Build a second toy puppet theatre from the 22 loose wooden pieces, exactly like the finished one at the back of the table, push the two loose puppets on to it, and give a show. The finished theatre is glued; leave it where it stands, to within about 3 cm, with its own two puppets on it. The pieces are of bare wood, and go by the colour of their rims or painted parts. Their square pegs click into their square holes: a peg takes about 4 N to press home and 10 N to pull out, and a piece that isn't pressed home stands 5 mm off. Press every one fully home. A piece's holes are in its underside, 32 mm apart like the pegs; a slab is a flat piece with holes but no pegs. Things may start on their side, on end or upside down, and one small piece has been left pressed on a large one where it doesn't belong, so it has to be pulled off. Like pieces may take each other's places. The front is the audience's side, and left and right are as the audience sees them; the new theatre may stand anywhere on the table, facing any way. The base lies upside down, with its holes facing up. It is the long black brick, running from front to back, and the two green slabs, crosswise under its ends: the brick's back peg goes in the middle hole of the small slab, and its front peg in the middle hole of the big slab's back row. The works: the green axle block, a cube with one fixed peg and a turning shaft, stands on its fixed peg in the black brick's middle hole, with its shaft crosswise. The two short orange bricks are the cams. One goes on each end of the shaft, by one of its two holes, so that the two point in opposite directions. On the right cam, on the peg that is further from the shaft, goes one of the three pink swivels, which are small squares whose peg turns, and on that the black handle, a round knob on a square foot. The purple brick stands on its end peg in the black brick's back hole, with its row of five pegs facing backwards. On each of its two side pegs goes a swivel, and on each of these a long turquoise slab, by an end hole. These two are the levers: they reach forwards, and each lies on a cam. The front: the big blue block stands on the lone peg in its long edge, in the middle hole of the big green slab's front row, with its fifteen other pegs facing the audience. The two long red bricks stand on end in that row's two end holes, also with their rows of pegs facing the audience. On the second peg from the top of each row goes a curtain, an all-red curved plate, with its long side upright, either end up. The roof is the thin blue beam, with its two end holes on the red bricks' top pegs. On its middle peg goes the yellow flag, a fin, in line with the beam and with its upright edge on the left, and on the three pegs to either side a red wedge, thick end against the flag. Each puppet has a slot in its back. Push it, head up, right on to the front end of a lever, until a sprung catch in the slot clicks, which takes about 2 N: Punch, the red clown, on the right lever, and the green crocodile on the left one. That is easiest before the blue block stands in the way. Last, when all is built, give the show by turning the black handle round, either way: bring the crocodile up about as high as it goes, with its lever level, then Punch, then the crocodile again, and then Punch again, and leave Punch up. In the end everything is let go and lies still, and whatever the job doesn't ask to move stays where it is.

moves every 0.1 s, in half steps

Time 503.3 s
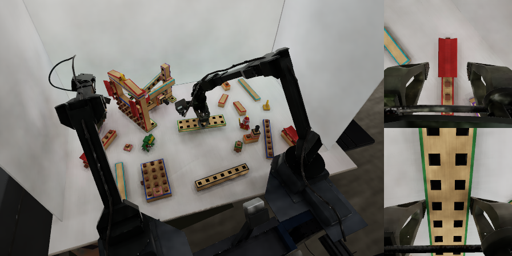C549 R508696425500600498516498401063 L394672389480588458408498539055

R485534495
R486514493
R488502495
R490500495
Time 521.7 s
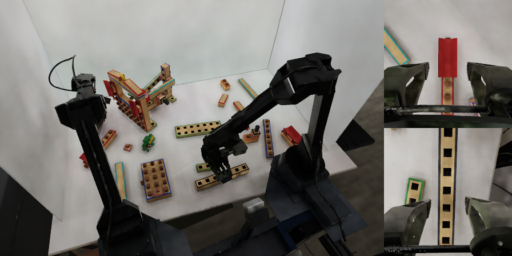C549 R526688355523597512462497592050 L394672389480588458408498539055

R502500506
hold
hold
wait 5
R497516500
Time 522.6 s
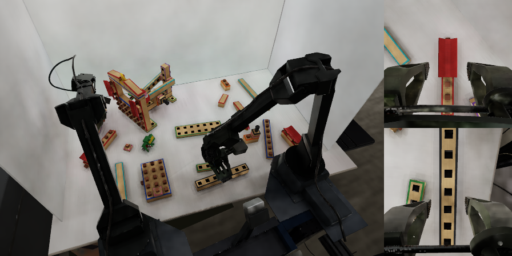C549 R527688356524596512463498593050 L394672389480588458408498539055

R497532503498502504500
R503546503
R508552503
R517548501500500497500
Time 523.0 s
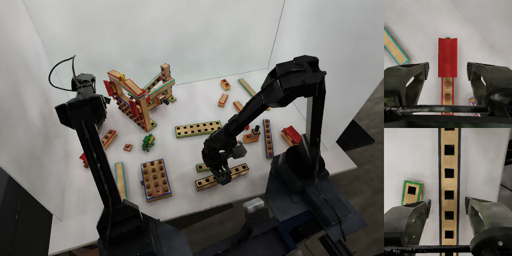C549 R527696356522597511464498593050 L394672389480588458408498539055

R521540503500500494500
R517524501
R510512499
R506504500
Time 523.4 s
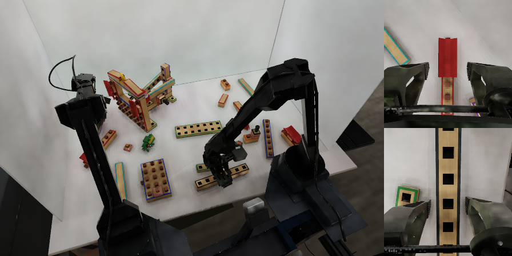C549 R529700357524596512464498593050 L394672389480588458408498539055

R504502499
hold
hold
hold
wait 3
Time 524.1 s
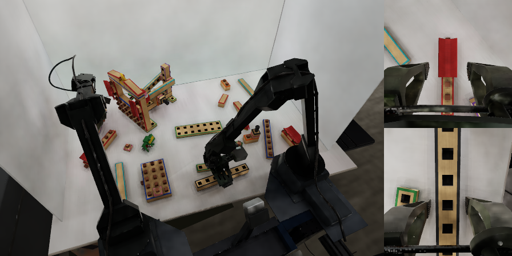C549 R529700357524596511464498593050 L394672389480588458408498539055

R500500500500500500460
R500500500500500500460
R500500500500500500464
R500500500500500500470
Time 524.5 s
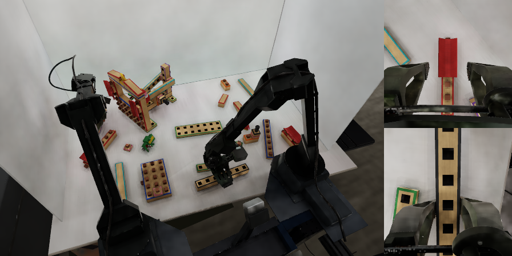C549 R529700357525596511464498593031 L394672389480588458408498539055

R500500500500500500470
R500500500500498500470
R506478500500498497490
R510456502500496494490
R498436510497486500490
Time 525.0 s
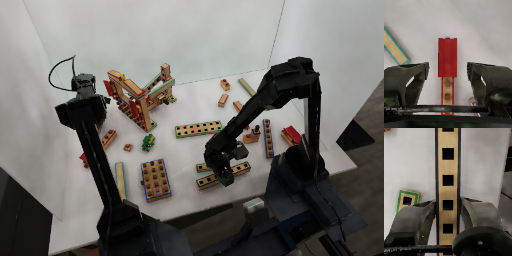C549 R530696357527596512462499592031 L394672389480588458408498539055

R482428518492476507490
R460446542488450510490
R440468562486430515490
R427478578490420516490
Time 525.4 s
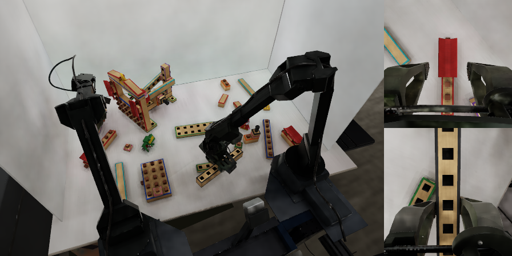C549 R527689363521597512437504577031 L394672389480588458408498539055

R420478585494418518490
R424476592502414514490
R426474601507410515490
R438478603512410511490
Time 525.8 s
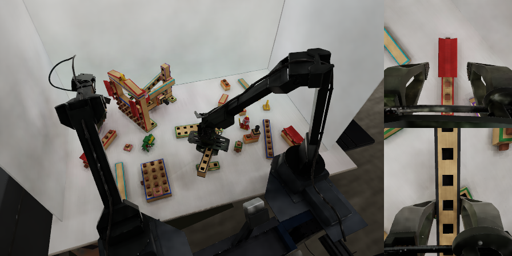C549 R515686380504598519403499525031 L394672389480588458408498539055

R447484604516412510490
R464506587515432508490
R472528569514450507490
R486540541507474502490
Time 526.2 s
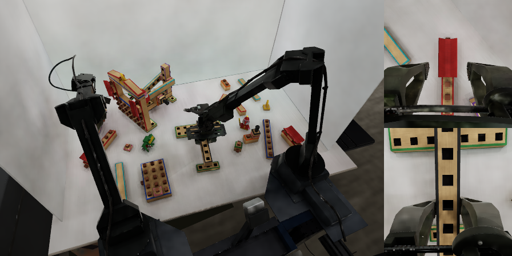C549 R511690393494596526401497486031 L394672389480588458408498539055

R497544521504490499490
R495526510
R491506508
R490496506
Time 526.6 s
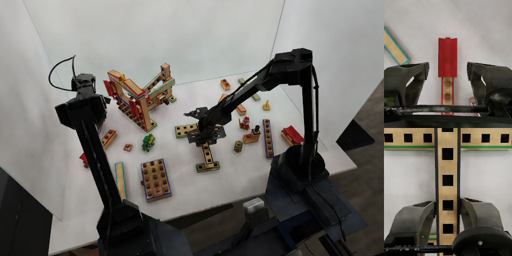C549 R512695395495596526401500483031 L394672389480588458408498539055

R490494506
R488494505
R488494505
R491494505
R491494505
R491494505
R493494504
R494496502
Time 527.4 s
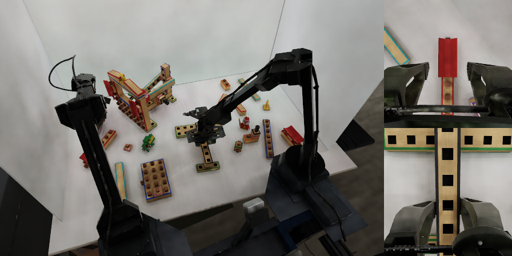C549 R511695395494596527402499482031 L394672389480588458408498539055

R497496503
R498496501
hold
R498496501
hold
R503498500
R507498502503500500490
R504500502
R506504498
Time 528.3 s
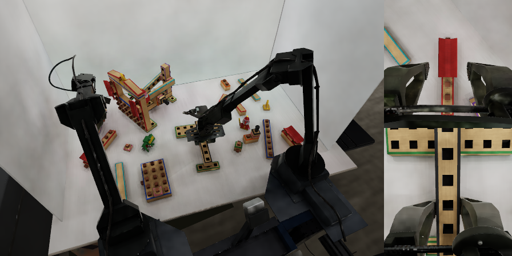C549 R510694396493596528401498483031 L394672389480588458408498539055

R509508495
R509508492
R509508492
R509508492
